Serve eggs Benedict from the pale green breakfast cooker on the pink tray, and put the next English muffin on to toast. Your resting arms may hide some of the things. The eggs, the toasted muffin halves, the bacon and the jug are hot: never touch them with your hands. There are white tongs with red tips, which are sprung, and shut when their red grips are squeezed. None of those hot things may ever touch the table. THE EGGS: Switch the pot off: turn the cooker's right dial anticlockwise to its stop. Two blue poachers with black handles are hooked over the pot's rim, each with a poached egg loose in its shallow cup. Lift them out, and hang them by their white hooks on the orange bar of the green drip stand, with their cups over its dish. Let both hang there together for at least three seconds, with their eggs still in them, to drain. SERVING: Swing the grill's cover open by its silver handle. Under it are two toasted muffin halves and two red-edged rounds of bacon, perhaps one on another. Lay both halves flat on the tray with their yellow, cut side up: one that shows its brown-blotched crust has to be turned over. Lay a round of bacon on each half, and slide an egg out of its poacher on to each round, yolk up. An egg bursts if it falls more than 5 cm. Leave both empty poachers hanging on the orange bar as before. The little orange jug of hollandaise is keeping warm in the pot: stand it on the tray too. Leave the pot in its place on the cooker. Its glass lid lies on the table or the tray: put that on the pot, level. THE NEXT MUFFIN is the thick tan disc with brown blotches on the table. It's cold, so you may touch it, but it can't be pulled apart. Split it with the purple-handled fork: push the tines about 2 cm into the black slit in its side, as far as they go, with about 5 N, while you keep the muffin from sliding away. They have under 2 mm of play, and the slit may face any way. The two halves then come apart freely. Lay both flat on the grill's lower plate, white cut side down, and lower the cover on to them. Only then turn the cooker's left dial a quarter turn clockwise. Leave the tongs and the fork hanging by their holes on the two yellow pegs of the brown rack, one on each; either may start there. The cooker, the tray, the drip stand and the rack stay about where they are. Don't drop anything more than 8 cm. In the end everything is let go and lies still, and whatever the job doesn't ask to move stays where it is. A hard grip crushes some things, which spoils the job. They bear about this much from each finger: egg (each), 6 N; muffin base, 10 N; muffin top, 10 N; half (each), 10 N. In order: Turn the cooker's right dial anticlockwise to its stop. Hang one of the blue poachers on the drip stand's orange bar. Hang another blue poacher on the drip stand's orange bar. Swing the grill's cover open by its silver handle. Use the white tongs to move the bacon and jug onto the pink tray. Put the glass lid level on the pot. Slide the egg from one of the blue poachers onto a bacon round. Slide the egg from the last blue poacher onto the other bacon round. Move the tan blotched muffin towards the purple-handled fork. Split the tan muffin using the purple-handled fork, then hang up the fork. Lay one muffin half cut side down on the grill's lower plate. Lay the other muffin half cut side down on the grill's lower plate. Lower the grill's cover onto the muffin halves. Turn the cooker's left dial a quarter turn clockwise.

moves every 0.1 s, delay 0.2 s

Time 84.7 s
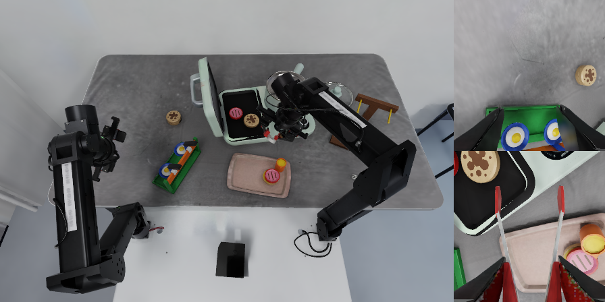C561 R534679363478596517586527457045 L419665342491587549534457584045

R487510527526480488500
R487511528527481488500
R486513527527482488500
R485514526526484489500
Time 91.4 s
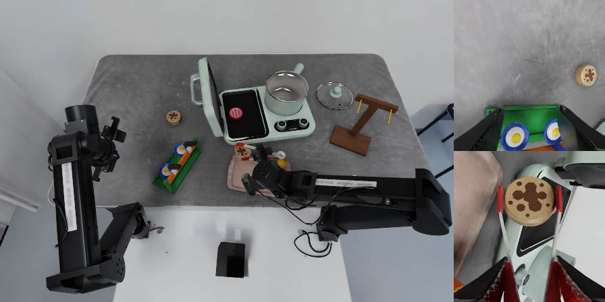C561 R525686349480551584463417542042 L419665342491587549534457584045

R496497493517485476490
R496497493516485475490
R495497492515485475490
R495497492515485475490
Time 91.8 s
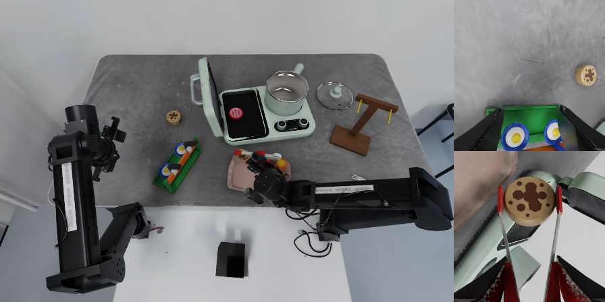C561 R523686346475540588429431512042 L419665342491587549534457584045

R494498492515485474490
R494499492514485474490
R493502493514486473490
R493504494514487473490
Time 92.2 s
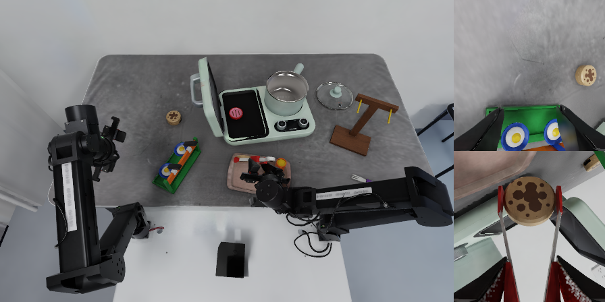C561 R521685343470535589412454489042 L419665342491587549534457584045

R494508495513490476490
R495510497511492479490
R497514499508495486506
R499515500505497492500
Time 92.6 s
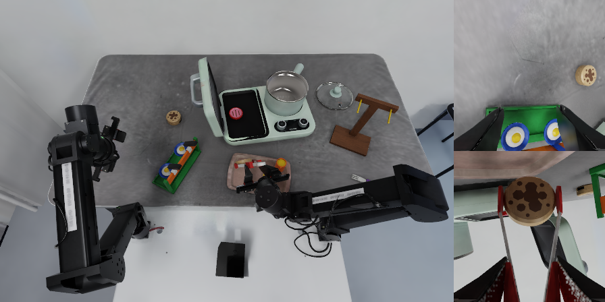C561 R518688341466532589406486469042 L419665342491587549534457584045

R501514499502499497500
R502511498
R504508494
R506509489
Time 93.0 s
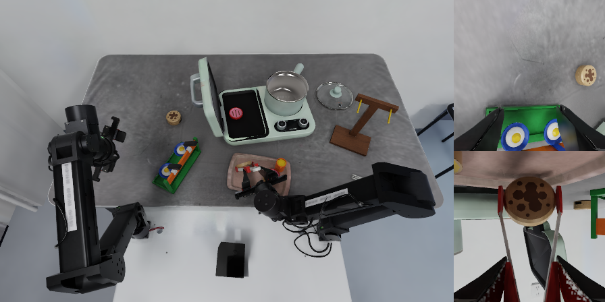C561 R517693340466531589406498465042 L419665342491587549534457584045

R507510487
R508510486
R508507488
R509504490498501498500
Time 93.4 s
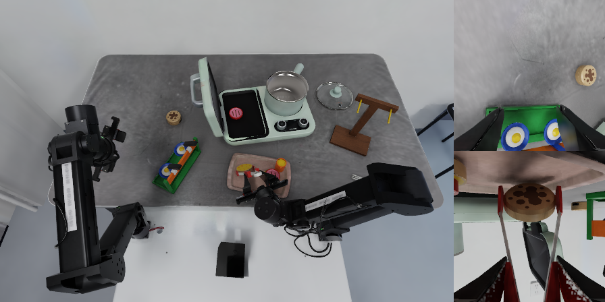C561 R518695336465530589407498464042 L419665342491587549534457584045

R507501497494502497500
R504499502490502495500
R501500507484501493500
R501502510480500491500
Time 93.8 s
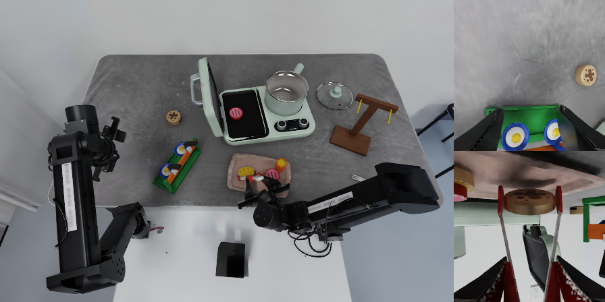C561 R518694334466536587406497465042 L419665342491587549534457584045

R500504511478499490500
R500505510477498489500
R500506508479498490500
R500507507481498490500
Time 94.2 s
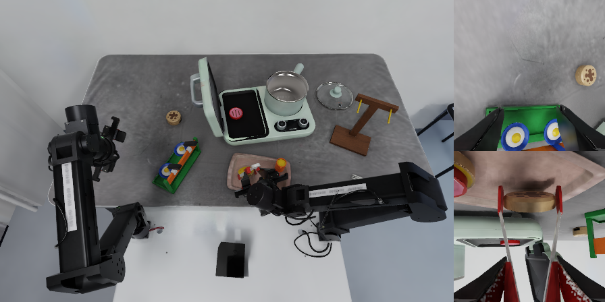C561 R517693339471560575406496467042 L419665342491587549534457584045

R502507502488498493500
R503506499494499496500
R503505497497499498500
R502503499
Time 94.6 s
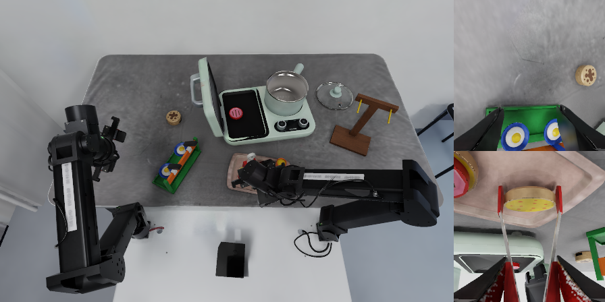C561 R516694341475573564406497466042 L419665342491587549534457584045

R502502499
R502502499
R502502499
R501502499
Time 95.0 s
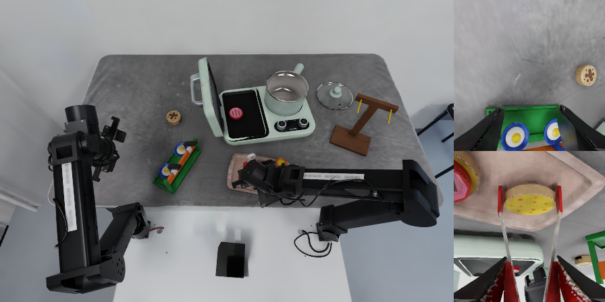C561 R517694340475574563406497466042 L419665342491587549534457584045

R501502499
hold
R501501500500500500509
hold
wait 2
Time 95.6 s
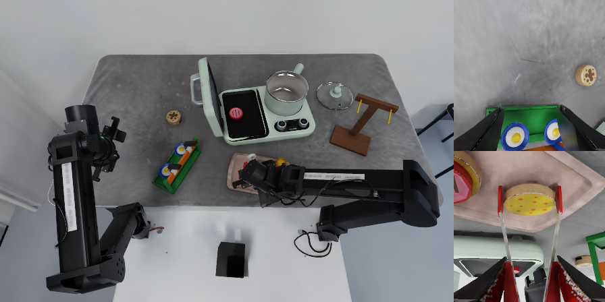C561 R517694340475574563406497466042 L419665342491587549534457584045

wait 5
R500499499
R500498499501500499500
hold
hold
R500498500501500499514
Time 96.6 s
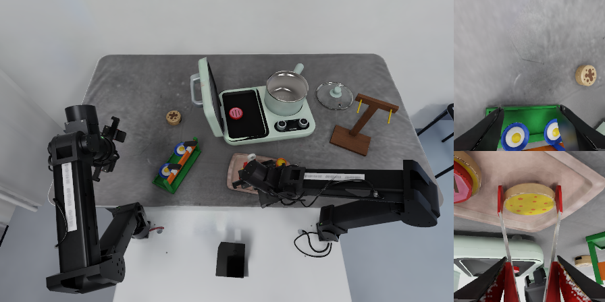C561 R517694340475574563406498465043 L419665342491587549534457584045

hold
R500498501501501500495
R499498501501500501489
R499499500500500501493
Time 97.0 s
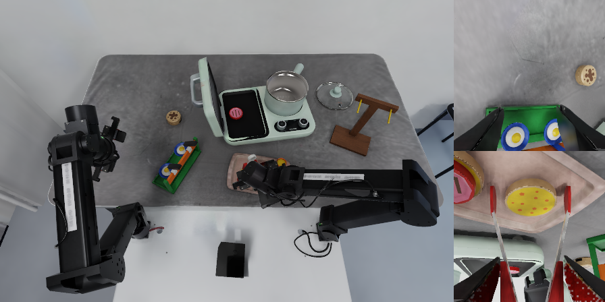C561 R517694340476574563406499465051 L419665342491587549534457584045

hold
hold
hold
hold
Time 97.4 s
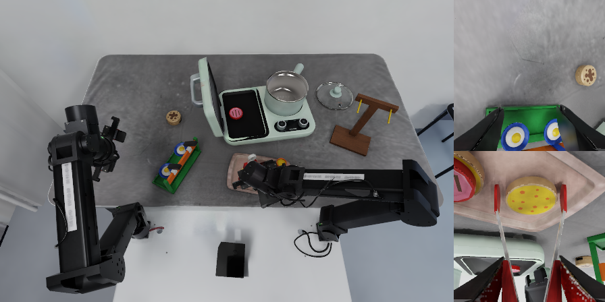C561 R517694340476574563406499465047 L419665342491587549534457584045

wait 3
R500491500
R500482500
R500476500
R502478500
R503485507496508502500
R504492515492515505500
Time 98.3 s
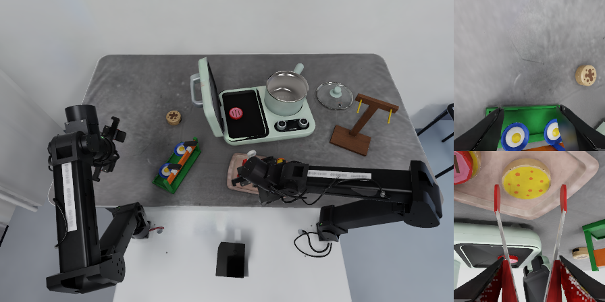C561 R516687340474573563406497465047 L419665342491587549534457584045

R504494520489521508500
R505494522488525510500
R505493522488527512500
R505494522487528512500
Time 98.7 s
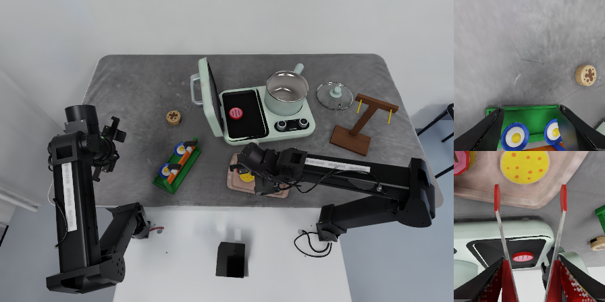C561 R517683346481577561402488485047 L419665342491587549534457584045

R505494521487528513500
R506495521488529513500
R507496521487529513500
R507497522487529513500
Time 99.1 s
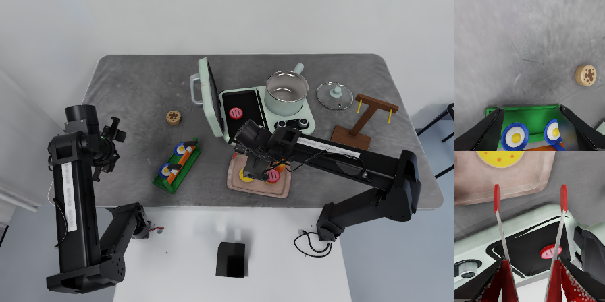C561 R519680356489584553408471527047 L419665342491587549534457584045

R508497522486528513500
R507498523486528513500
R507499524485528513500
R506500524484528513500
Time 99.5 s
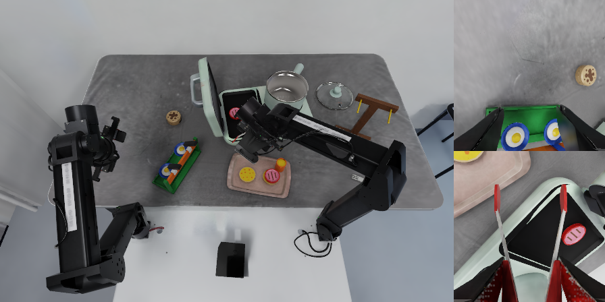C561 R521678366492590544430464562047 L419665342491587549534457584045

R505501524484527514500
R503502524484527514500
R501504525484526515500
R500506525484526515500
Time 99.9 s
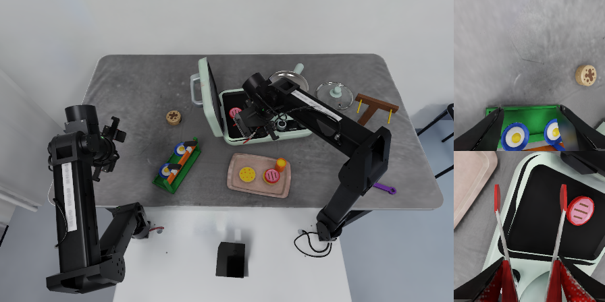C561 R523678376490594532458467584047 L419665342491587549534457584045

R499508526484527515500
R497510527485527515500
R497514526485527514500
R496516526485527513500
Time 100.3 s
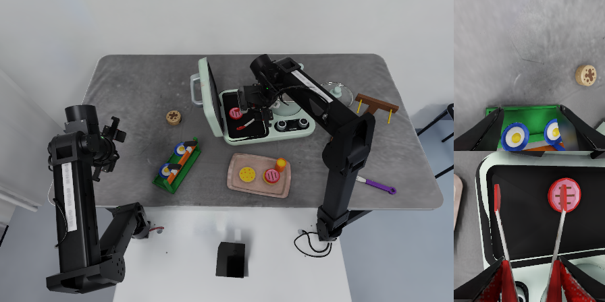C561 R524680387481596521495478597047 L419665342491587549534457584045

R496517522487523510500
R497517519488520508500
R498510510493512505500
R499505502496505502500
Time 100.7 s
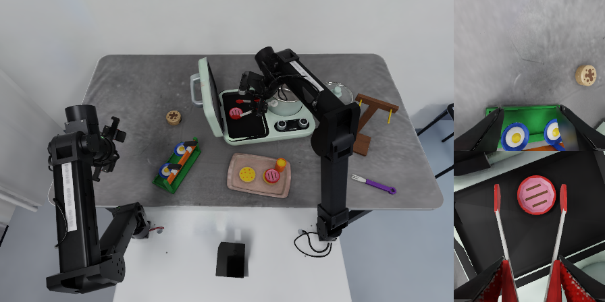C561 R523686398472595513530496595047 L419665342491587549534457584045

R498501499
R498501499
R498502498
R499503498
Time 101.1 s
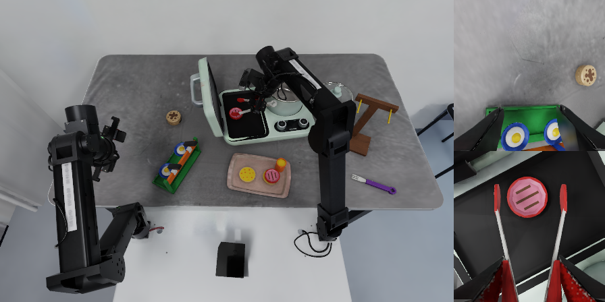C561 R523686399471595512535498594047 L419665342491587549534457584045

R499502499
hold
hold
hold
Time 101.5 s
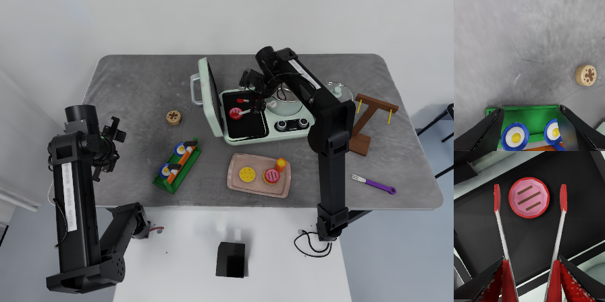C561 R523687399471595511535499594047 L419665342491587549534457584045

hold
R500507500
R500515500499500499500
R500517501
R499515502
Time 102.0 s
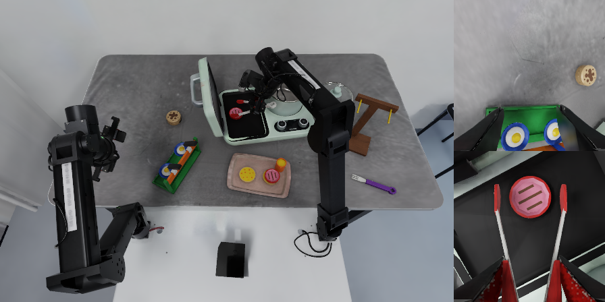C561 R523690398471595510534501594047 L419665342491587549534457584045

R500510501
R500504502
R500500502501500500471
R500500501501500500471
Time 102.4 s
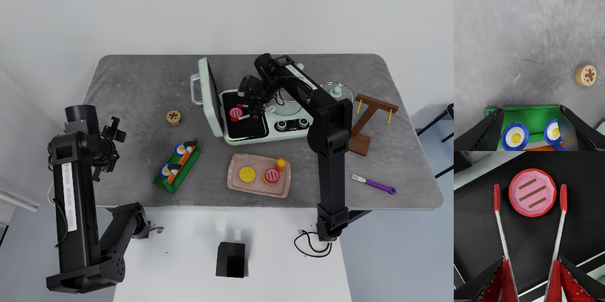C561 R523694398472595509534501594047 L419665342491587549534457584045

R500500501501500500479
R500500501501500500479
R500499501501500499479
R501493500
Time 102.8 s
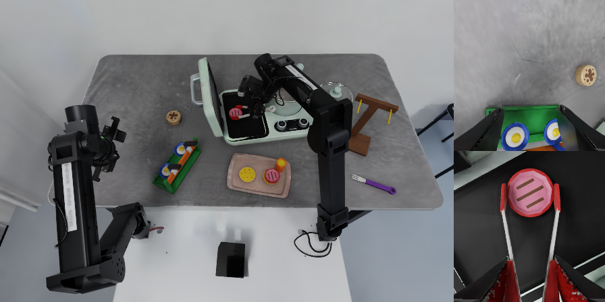C561 R523694399472595510534501594039 L419665342491587549534457584045

R501487500
R501483500
R501482499
R502491498
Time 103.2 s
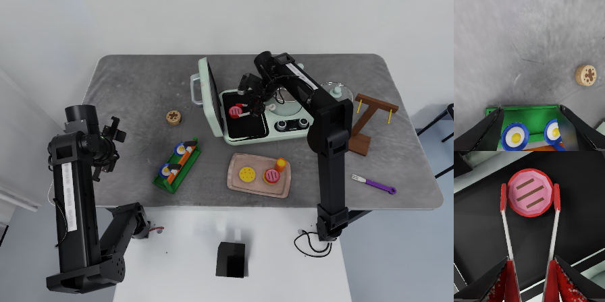C561 R523689399472595511534499594039 L419665342491587549534457584045

R502499498
R501502498
hold
hold
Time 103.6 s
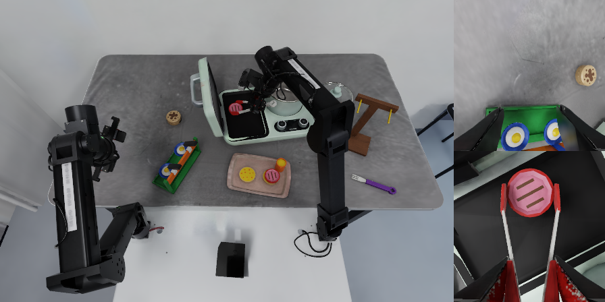C561 R523687399472595511534499594039 L419665342491587549534457584045

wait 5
R505497487500498500490
R510494472500495500490
R512491457500491500490
R510490450502489501490
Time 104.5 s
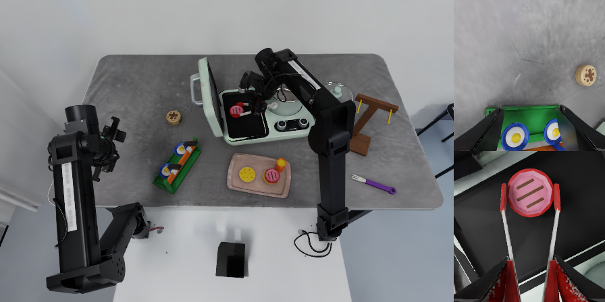C561 R524687395473596509534501594039 L419665342491587549534457584045

R508495444501488502490
R507498442501488502490
R507504442501488502490
R507509442501488501490
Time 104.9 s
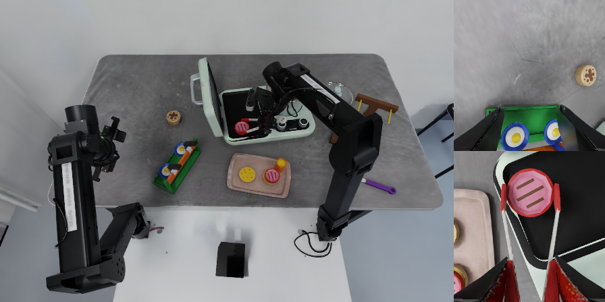C561 R529685375473596505522501597039 L419665342491587549534457584045

R506514446501489501490
R506517450501489502490
R505517460501491502490
R504515467501493502490
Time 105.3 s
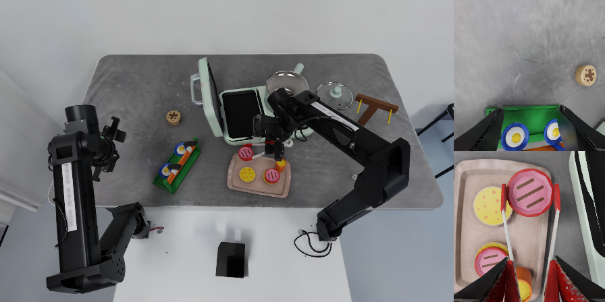C561 R532689352472596501508501600039 L419665342491587549534457584045

R501507483502496502490
R499501494
R498499501
R499499500
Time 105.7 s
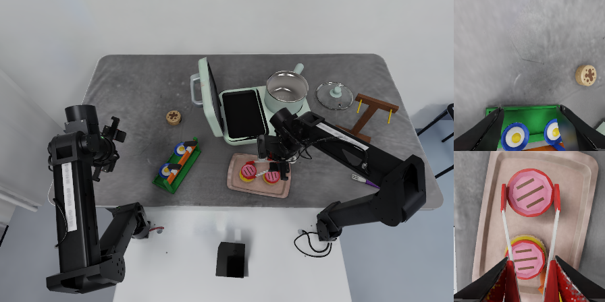C561 R533694342472596500501500600039 L419665342491587549534457584045

hold
hold
hold
hold
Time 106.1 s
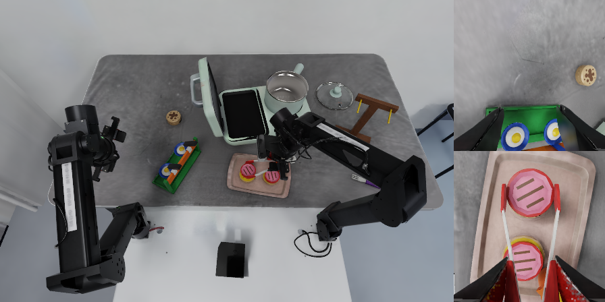C561 R533694342471596501501500600039 L419665342491587549534457584045

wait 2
R499506500
R499513500
R500514500
R499512501
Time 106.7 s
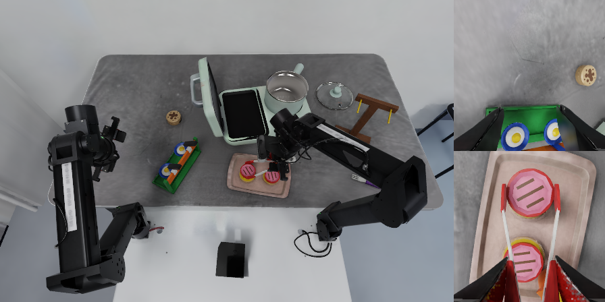C561 R533695342471596501501500600039 L419665342491587549534457584045

R499509502
R499508502
R500504501
hold
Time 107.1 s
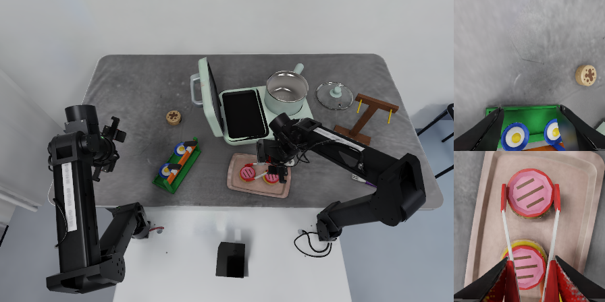C561 R533700342471596501501500600039 L419665342491587549534457584045

R500500500499500500514
R500500500499500500505
hold
hold
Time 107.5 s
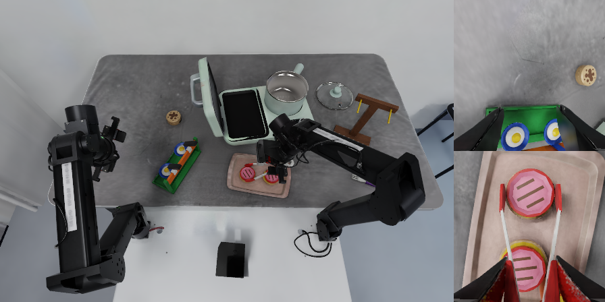C561 R533701342471596500501500600048 L419665342491587549534457584045

hold
hold
hold
hold
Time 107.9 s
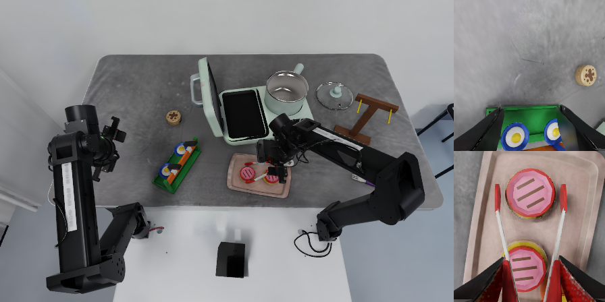C561 R533701342471596500501500600046 L419665342491587549534457584045

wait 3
R500491500
R500483500
R500478500
R501479498
R514480502503495494500
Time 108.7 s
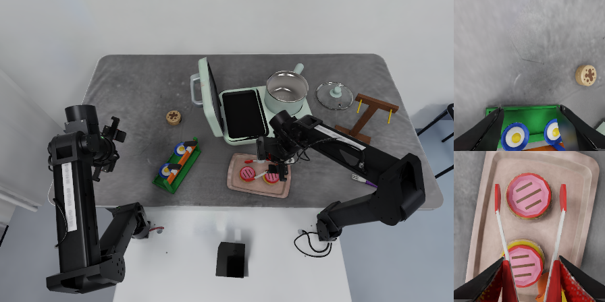C561 R533695342470596500501500600046 L419665342491587549534457584045

R526482507507489489500
R541483514510484483500
R548483516512480481500
R552486517512478479500
